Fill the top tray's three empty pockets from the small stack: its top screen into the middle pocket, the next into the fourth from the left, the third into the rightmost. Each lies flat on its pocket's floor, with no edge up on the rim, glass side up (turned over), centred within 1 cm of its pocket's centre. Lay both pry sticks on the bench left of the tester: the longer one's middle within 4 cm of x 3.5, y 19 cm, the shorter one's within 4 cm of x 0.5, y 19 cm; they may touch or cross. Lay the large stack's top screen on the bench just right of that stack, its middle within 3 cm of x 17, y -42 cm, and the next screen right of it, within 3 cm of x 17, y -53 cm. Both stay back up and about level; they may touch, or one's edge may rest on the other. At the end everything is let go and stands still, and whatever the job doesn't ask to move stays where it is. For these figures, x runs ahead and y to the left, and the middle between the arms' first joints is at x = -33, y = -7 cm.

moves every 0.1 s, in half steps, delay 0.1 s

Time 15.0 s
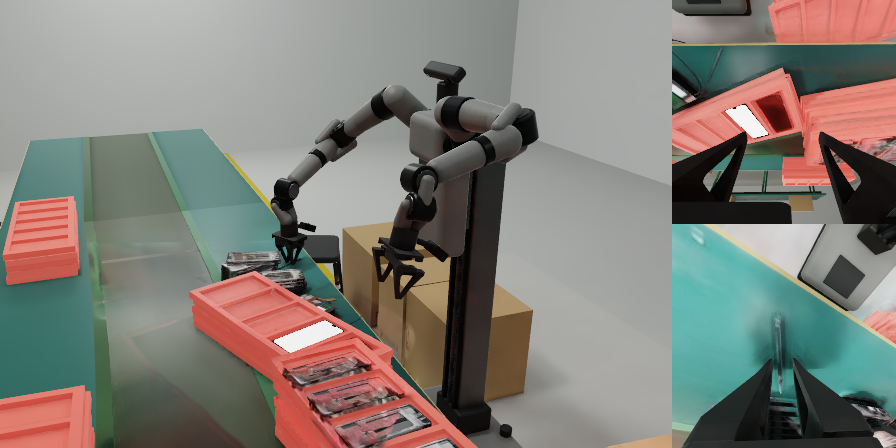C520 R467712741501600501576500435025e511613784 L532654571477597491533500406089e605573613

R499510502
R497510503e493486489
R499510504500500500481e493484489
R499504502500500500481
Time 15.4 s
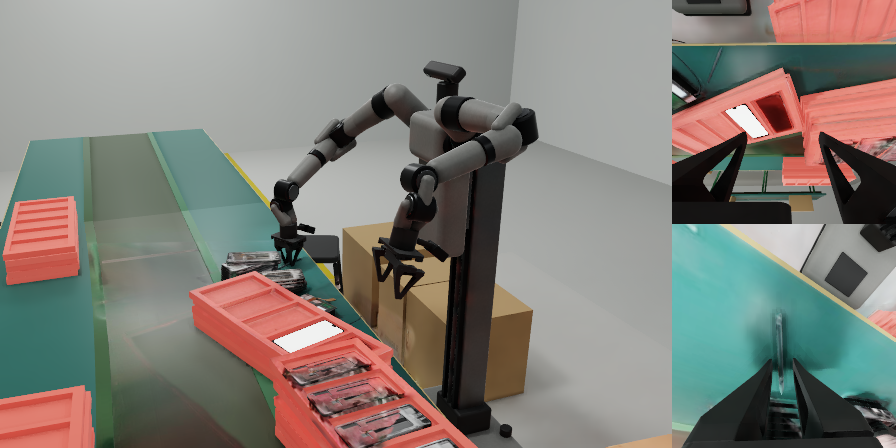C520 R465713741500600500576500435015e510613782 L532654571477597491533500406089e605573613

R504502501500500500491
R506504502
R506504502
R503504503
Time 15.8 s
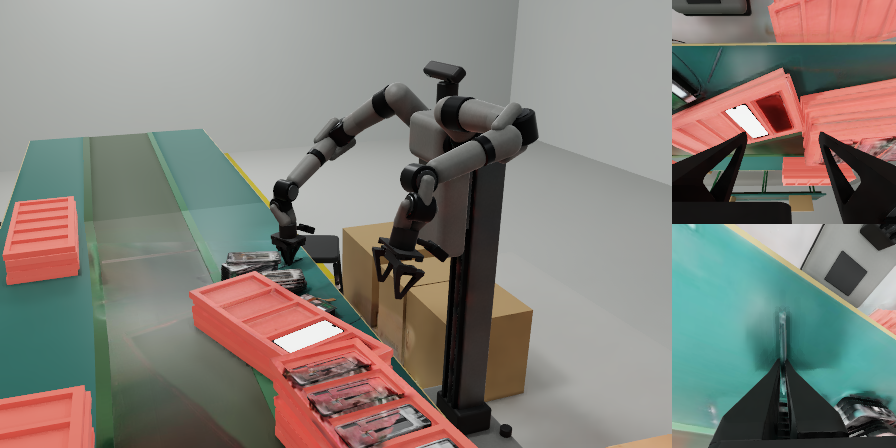C520 R465713741500600500576500435005e510612782 L532654571477597491533500406089e605573613

R503504503500498500506
R503502503
hold
R503504499
R511494500
R520484503
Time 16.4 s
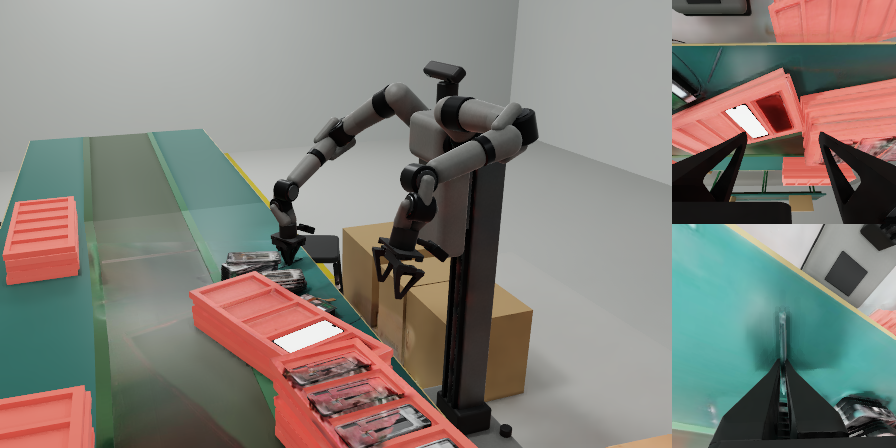C520 R466713740500600499577499436005e510611783 L532654571477597491533500406089e605573613

R540472506
R548466521
R537428522
R519392518
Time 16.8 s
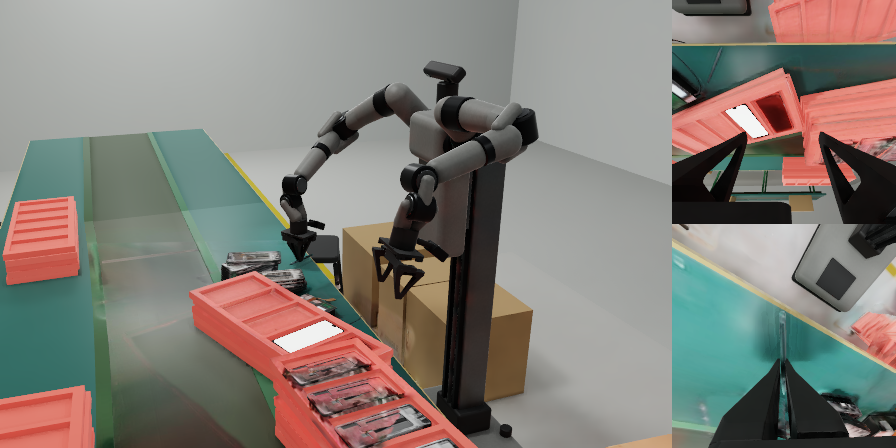C520 R478706741503600498577497436005e513604789 L532654571477597491533500406089e605573613

R496398511
R490428511
R498470510
R500488506
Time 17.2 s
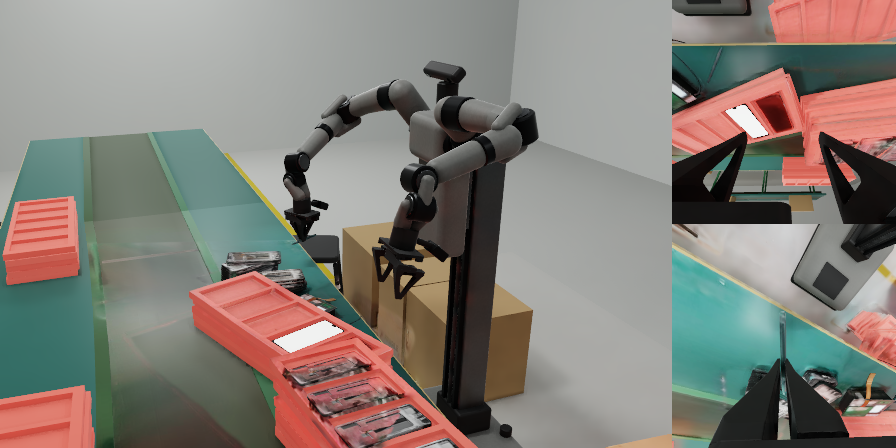C520 R477691741501600498577498436005e515595793 L532654571477597491533500406089e605573613

R499496504
R499496504
R499496504
R499498504
hold
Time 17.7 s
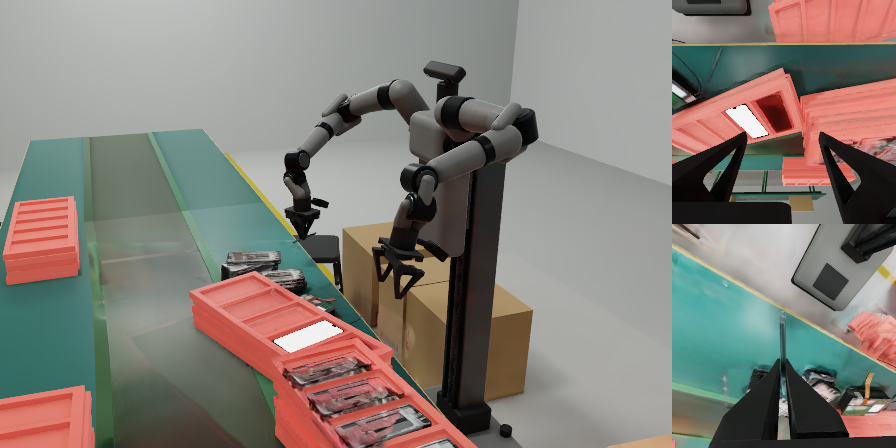C520 R477691742501600499577499436005e515594793 L532654571477597491533500406089e605573613

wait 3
R509500476500508500500
R518500451498518499500
R529498413494528500500
R538500382492534499500
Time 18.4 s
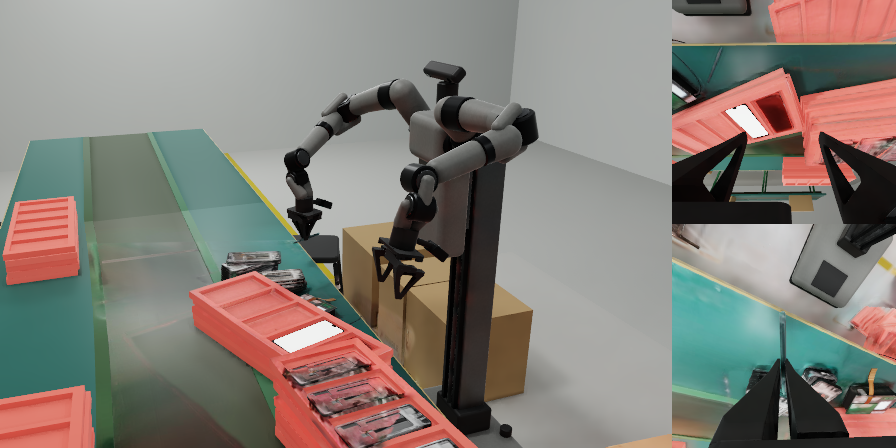C520 R480690737500600499570499429005e515594792 L532654571477597491533500406089e605573613

R544500373492538499500
R542498373492538499500
R545498374492536499500
R546498372492536499500e482552466
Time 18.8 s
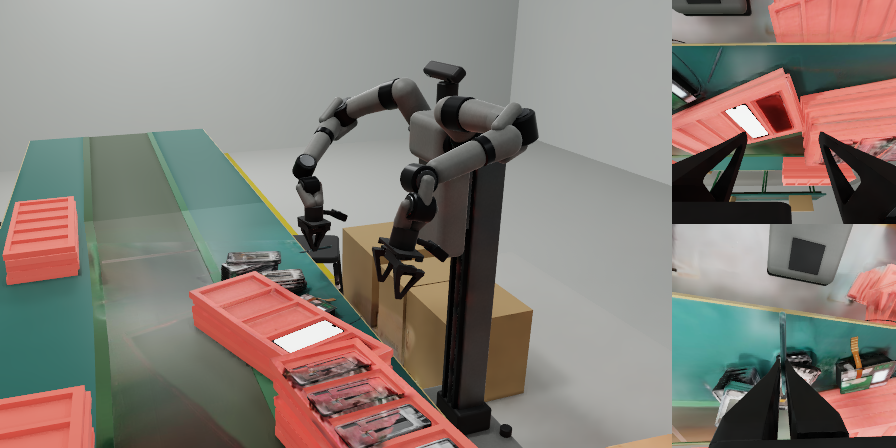C520 R488690713499600495547496412005e511598786 L532654571477597491533500406089e605573613

R551500372492536497500e482564462
R556506374491538495500
R554504373491538497500
R559502372491538497500
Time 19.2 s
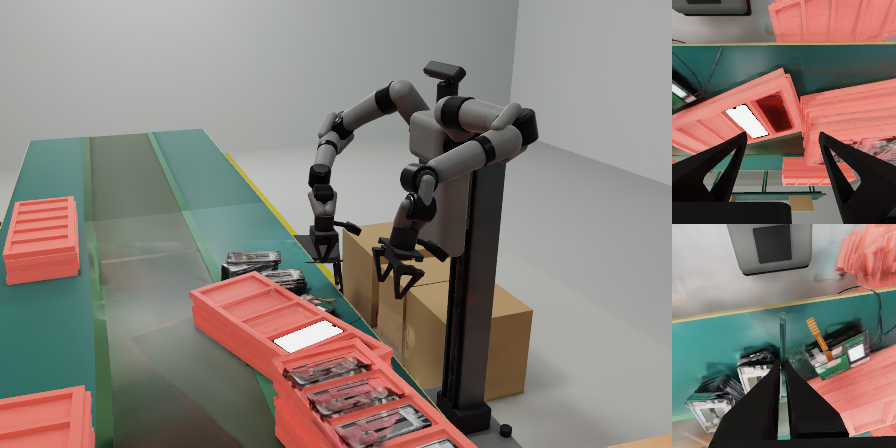C520 R496690686496599490517491402005e508610775 L532654571477597491533500406089e605573613

R561502371491536495500
R560500369491536497500
R554500368492536499500
R554502373492538499500
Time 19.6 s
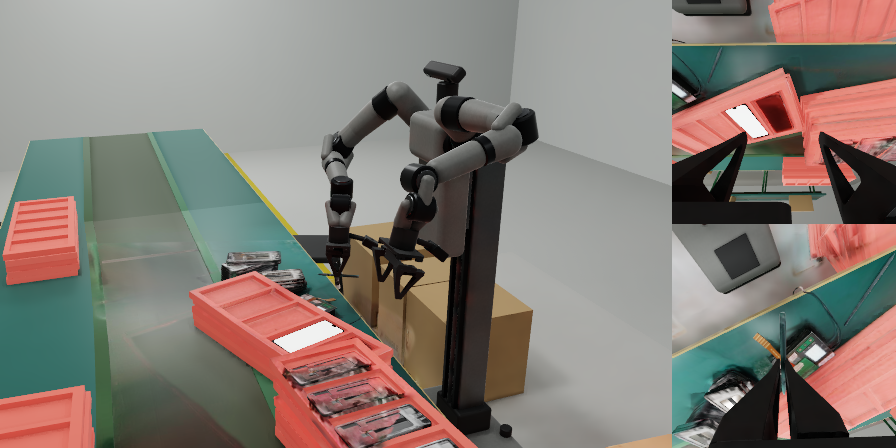C520 R506690661494599486489486402005e507623758 L532654571477597491533500406089e605573613

R555498371490538498500
R556496369491536497500
R553500370490538498500
R556502369490540498500
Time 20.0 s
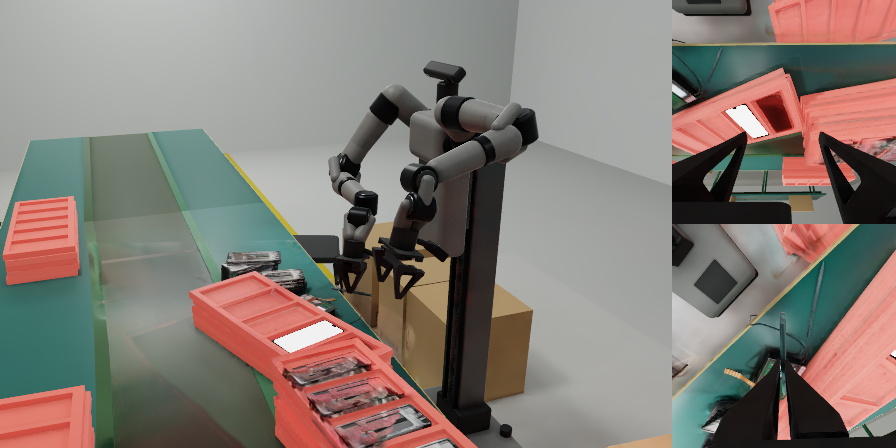C520 R514691640491598484465482408005e512632738 L532654571477597491533500406089e605573613

R547530404492526497500
R531554437494512498500
R513576471496506501500e537522469
R503588492
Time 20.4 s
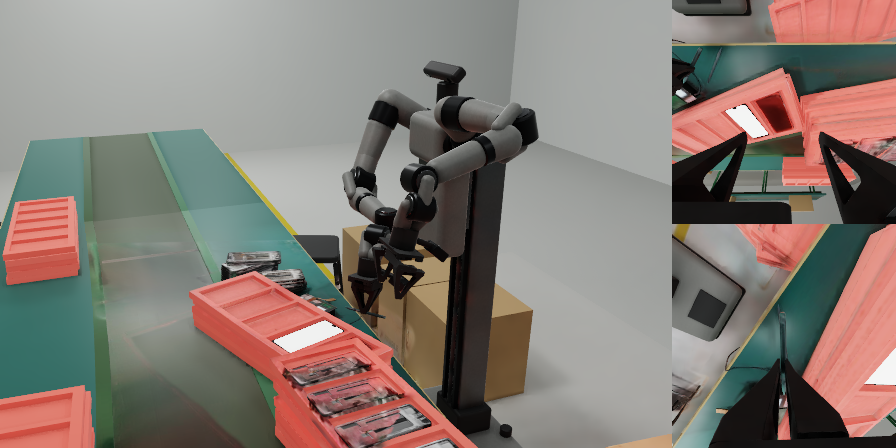C520 R520701624489598482450479416005e523638720 L532654571477597491533500406089e605573613

R506556494
R508528490
R505508485
R502508488
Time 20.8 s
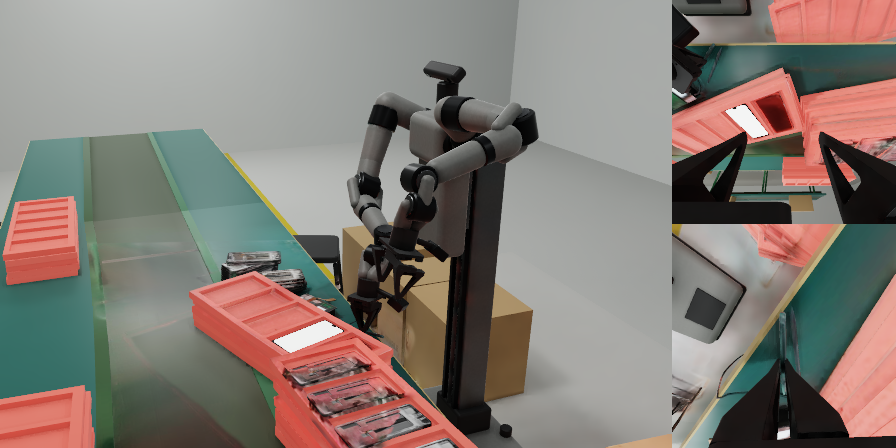C520 R521710624490598483450480416005e526641719 L532654571477597491533500406089e605573613

R498508495
R498500493
R497496490497500503514
R499496491497500503510
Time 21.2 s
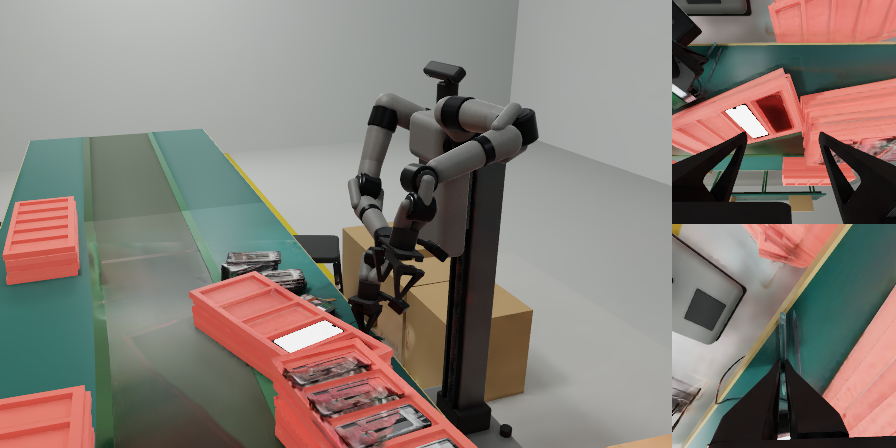C520 R521712625490598483450481416007e526641719 L532654571477597491533500406089e605573613

R499496491497500501506
R497496490
R498498495
hold
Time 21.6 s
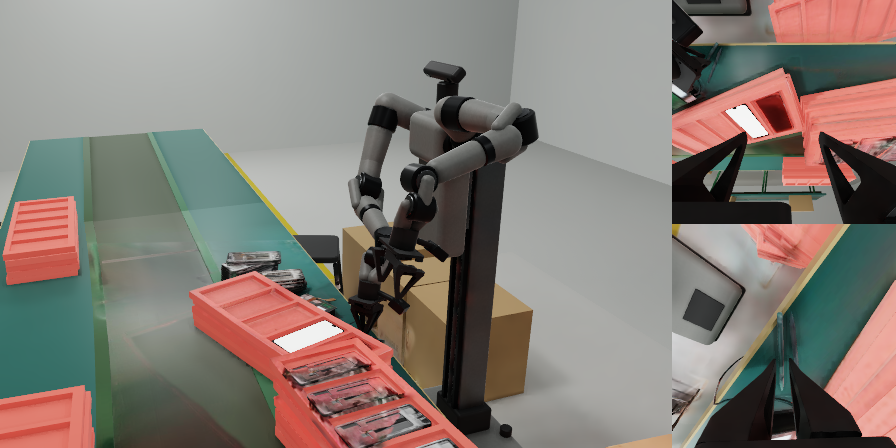C520 R521711624490598483450480416015e526641718 L532654571477597491533500406089e605573613

hold
hold
R500472500
R500442500
R496400505
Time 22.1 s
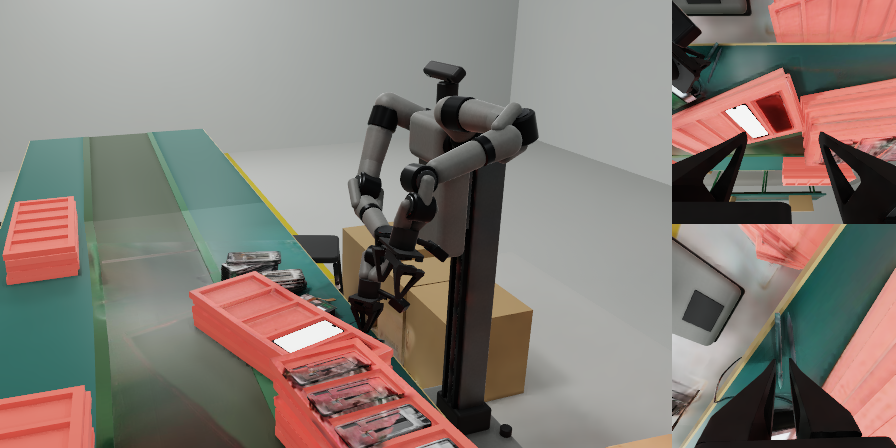C520 R521706623490598481449478416015e524639719 L532654571477597491533500406089e605573613

R494380511
R463406548506494506500
R435444587512488509500
R407484615516488510540
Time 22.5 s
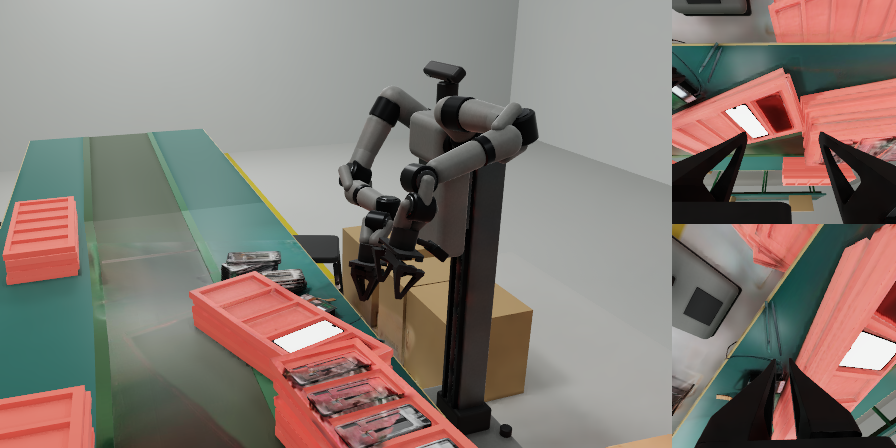C520 R519685625488597479455476414015e517632724 L532654571477597491533500406089e605573613

R403500620515486512540
R408502620515484512540e453440602
R407496615515486512540e460432598
R402490611512486513529
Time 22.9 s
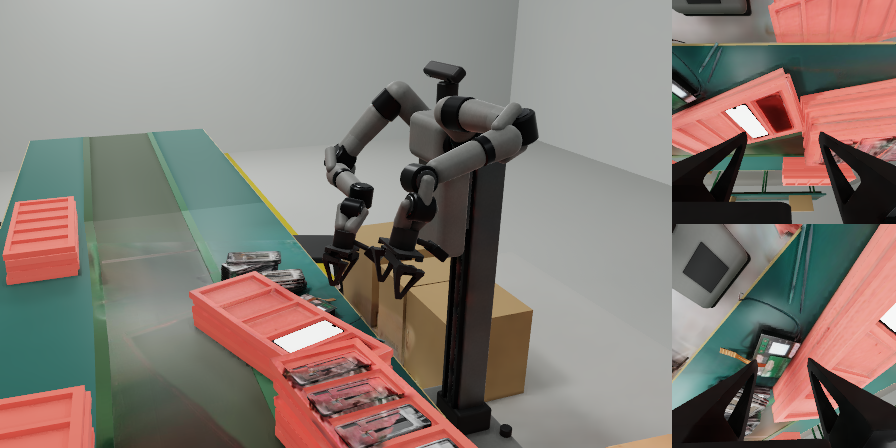C520 R501684647482597486466481408068e507623743 L532654571477597491533500406089e605573613

R409490610510484512513
R408492614510486512500
R408492614511486510500
R411490612511486510500
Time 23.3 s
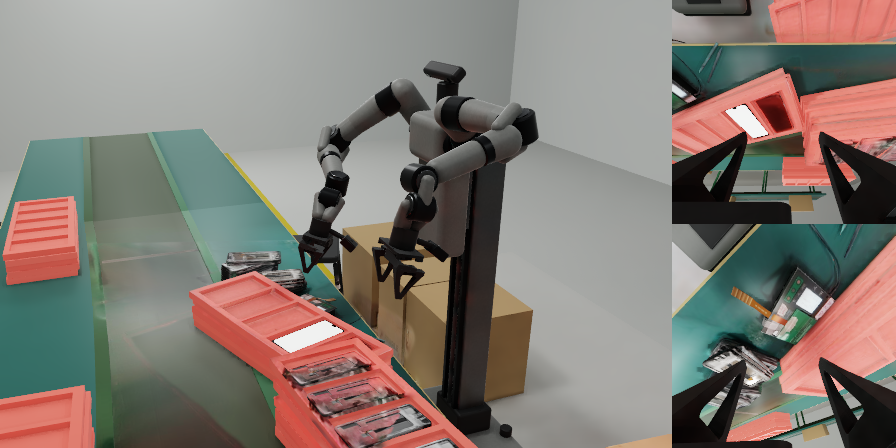C520 R483682668474596490480485403088e504612761 L532654571477597491533500406089e605573613

R411490612510486512500
R411488610510486512500
R409486612510488512500
R405486615510488512500
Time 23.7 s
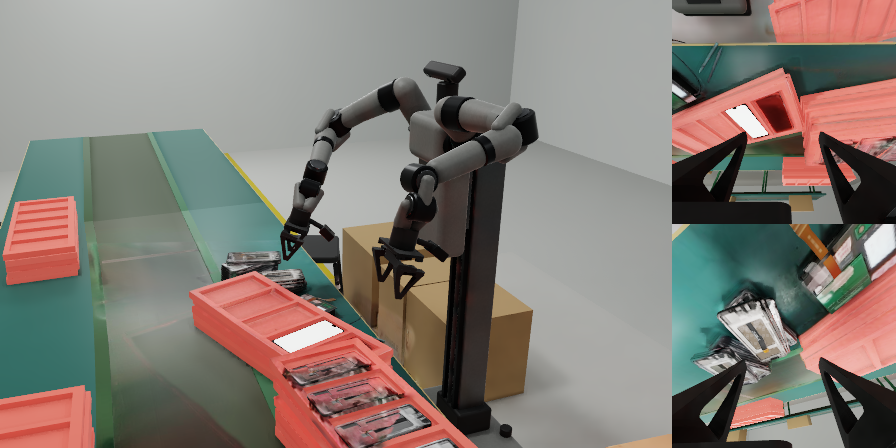C520 R464681691468594493495490401088e506602776 L532654571477597491533500406089e605573613

R404486614510486512500
R406488613512486513500e516480538
R407490611512486515500e514488533
R440528578507492509500
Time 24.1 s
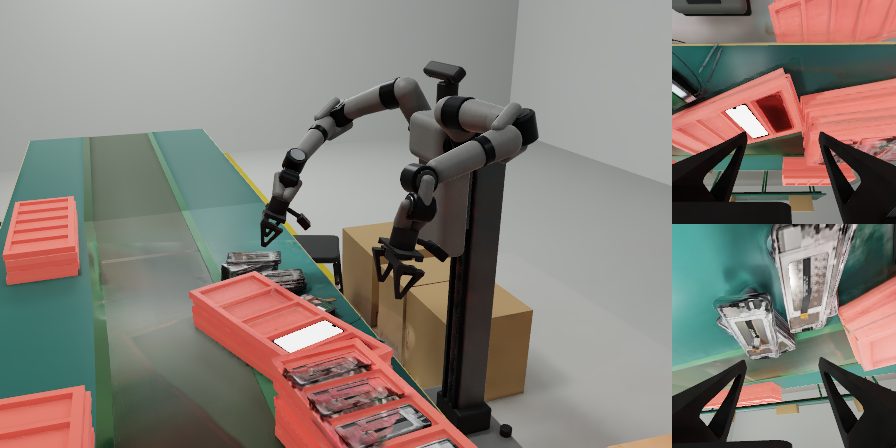C520 R447678709460591494506496400088e509597782 L532654571477597491533500406089e605573613

R473568552506496502500
R497566520
R508546496
R505518491
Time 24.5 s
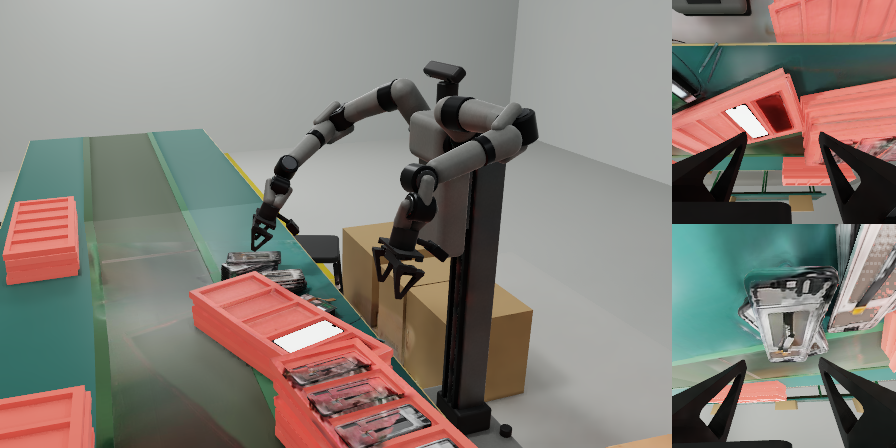C520 R441689720458591496509500400088e509600784 L532654571477597491533500406089e605573613

R501506496
hold
hold
hold
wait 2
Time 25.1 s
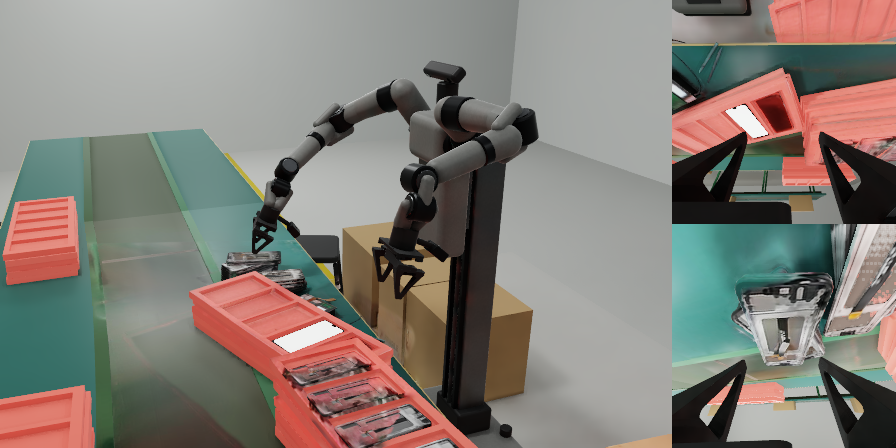C520 R441689719458591496509500400088e509601783 L532654571477597491533500406089e605573613

hold
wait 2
R503514497
R508530495
R510532495
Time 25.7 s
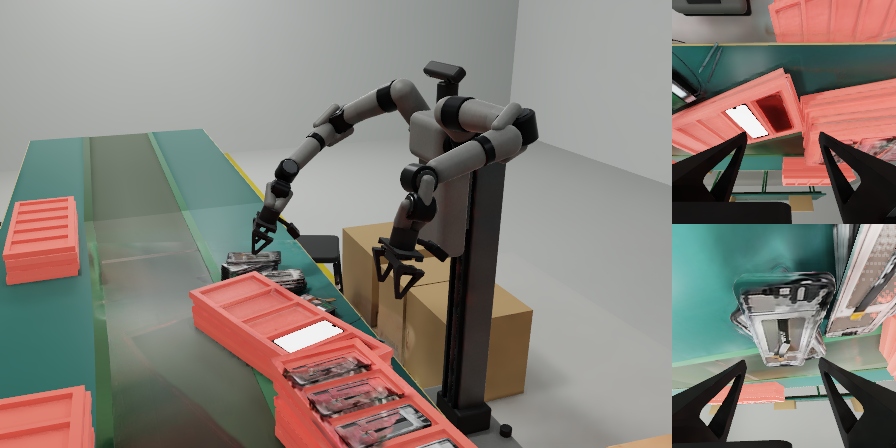C520 R441691719457590496509500400088e509602783 L532654571477597491533500406089e605573613

R508524496
R498512499
R498510499
R500508500
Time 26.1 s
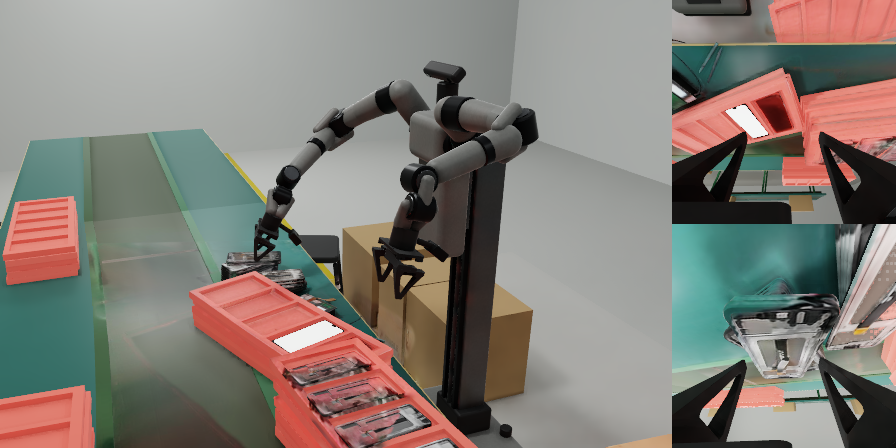C520 R442695719458591496509500400088e509604782 L532654571477597491533500406089e605573613

hold
hold
hold
hold
R498498499500502500471
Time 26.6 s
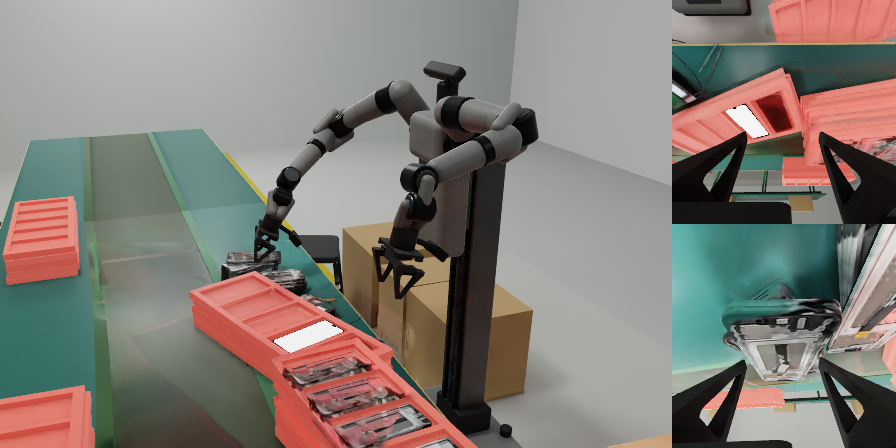C520 R442696719458591496509500400088e509605782 L532654571477597491533500406089e605573613

R498498499500502500471
R500500500500502500483
R502500501500500500484
R502500501500500500484
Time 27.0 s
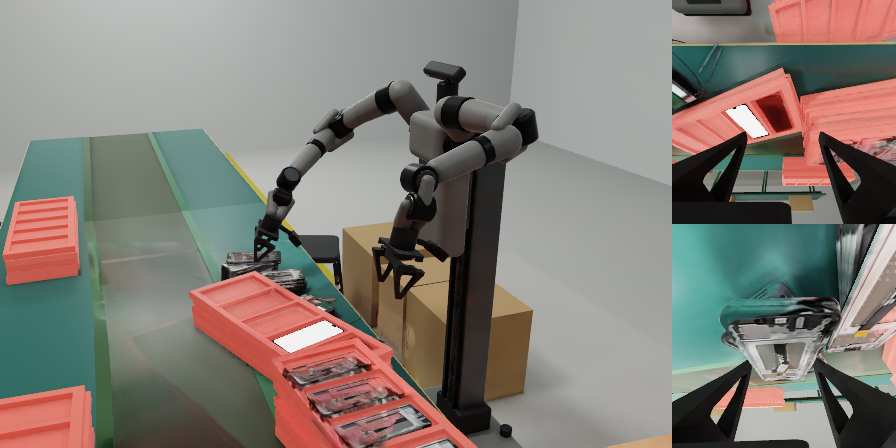C520 R442696719458590496509500400076e509605782 L532654571477597491533500406089e605573613

R501500503500500500484
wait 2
R500480500
R501462498
R499454497
R494456506
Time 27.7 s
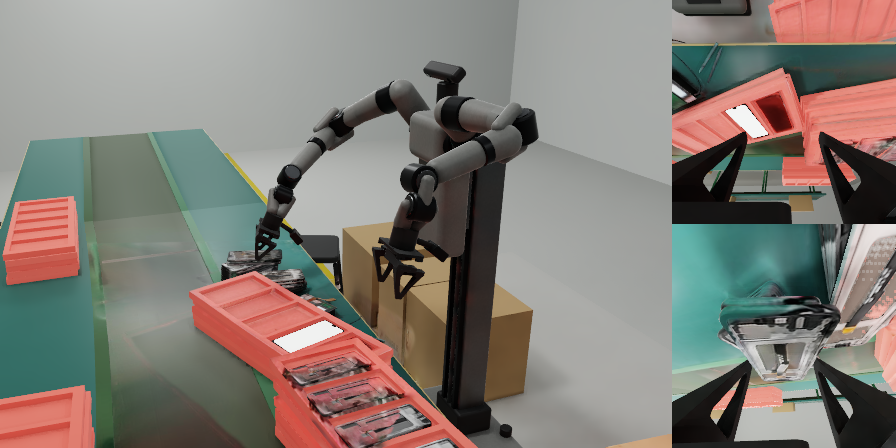C520 R443693717458591495509498400076e509604782 L532654571477597491533500406089e605573613

R497476508
R499488504
R501494504
R501494504
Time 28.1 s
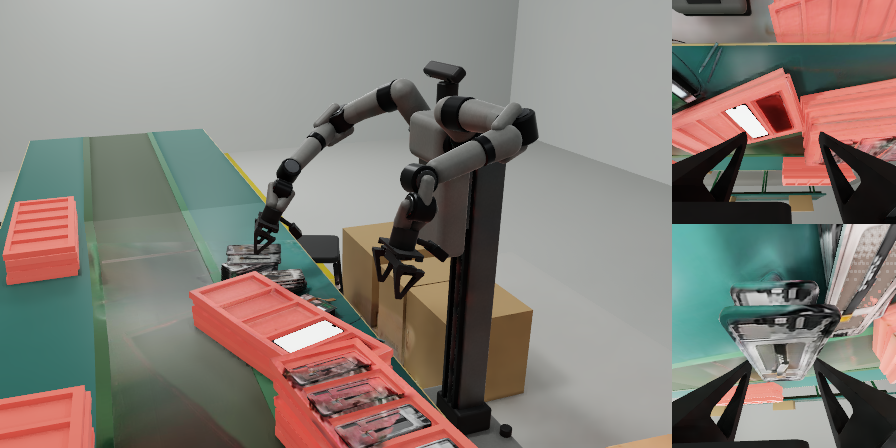C520 R442689717458590495509499400076e509601783 L532654571477597491533500406089e605573613

R499496504
hold
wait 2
R492500527500492500490
R487500553500484500490
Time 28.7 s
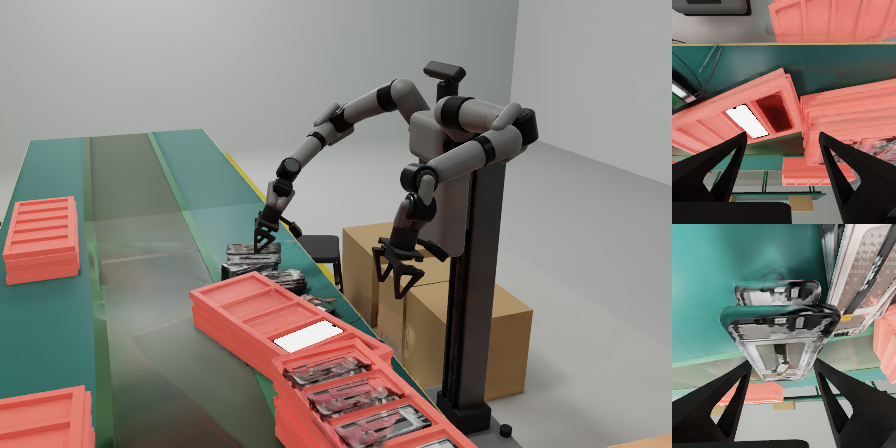C520 R443689718459591494512499401076e510600784 L532654571477597491533500406089e605573613

R468500599499474502490
R459500630501466503490
R458500646503464503490
R462502640502462501490
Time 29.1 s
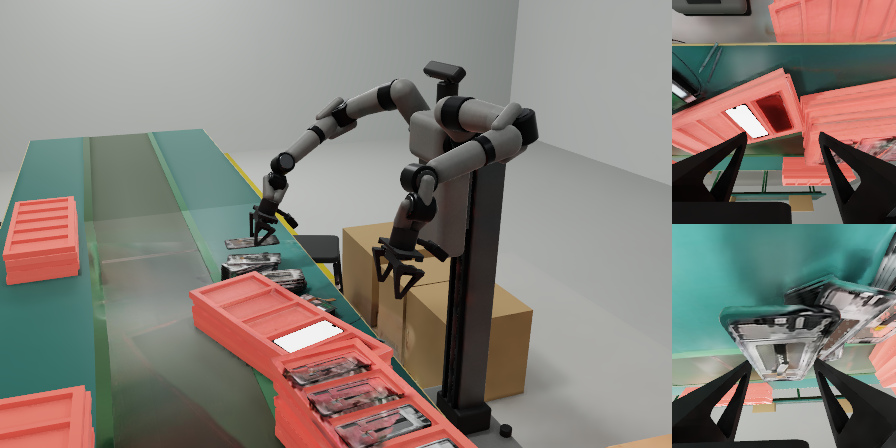C520 R436688741460591485535500406076e512597789 L532654571477597491533500406089e605573613

R477534594498474499490
R492568559499486497490
R506592519499492496490
R508594484497494497490e490572481
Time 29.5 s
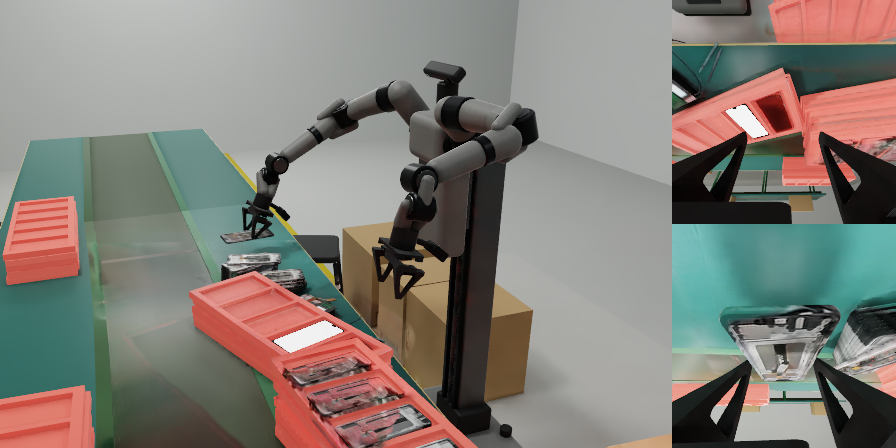C520 R432698759463591483545502411076e513601790 L532654571477597491533500406089e605573613

R504572476496496501490e493562483
R507562486
R508546496
R504530495
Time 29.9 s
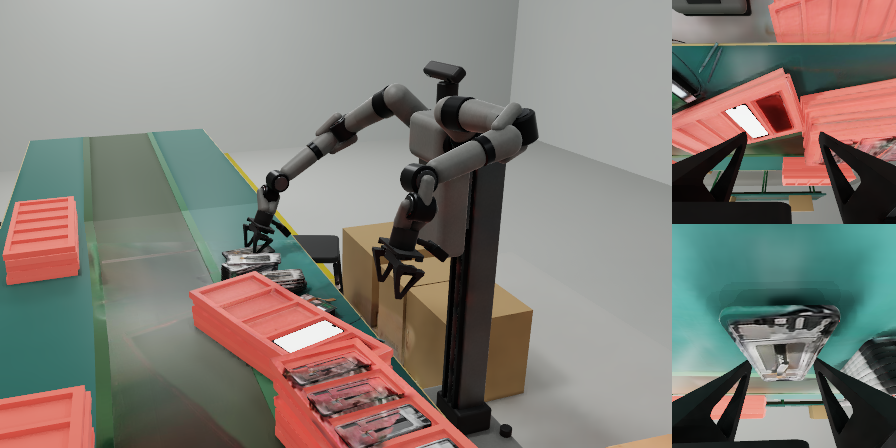C520 R433709757463591482546501411076e512610787 L532654571477597491533500406089e605573613

R500512489
R497504490
R500502494498498499514
R500502494498498499514
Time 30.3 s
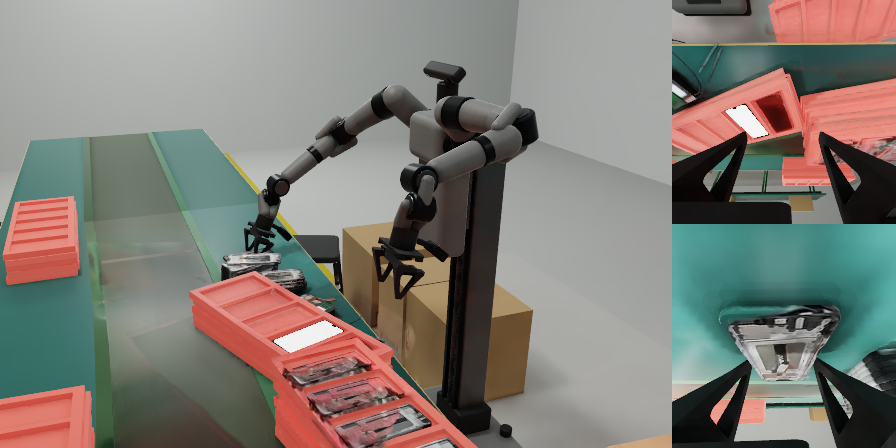C520 R433711757463591482546501411076e511612786 L532654571477597491533500406089e605573613

R500502494498498499512
R500502494
R501504496
hold
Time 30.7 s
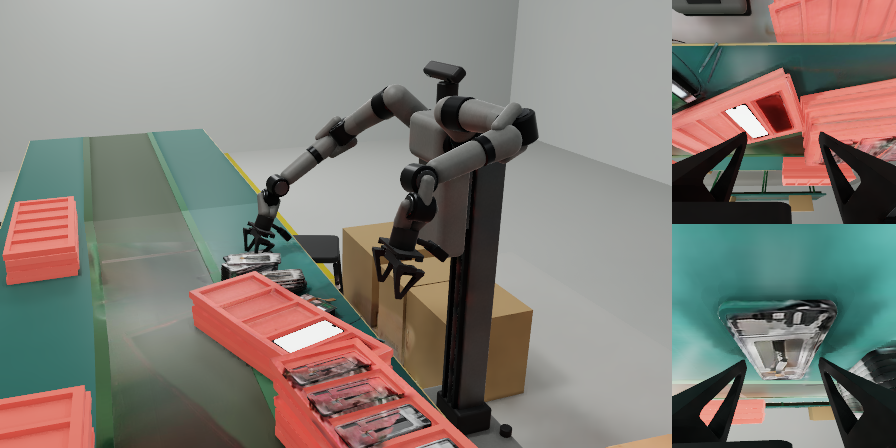C520 R433711756463591481546500411088e511612786 L532654571477597491533500406089e605573613

hold
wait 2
R500472500
R500444500
R498398499
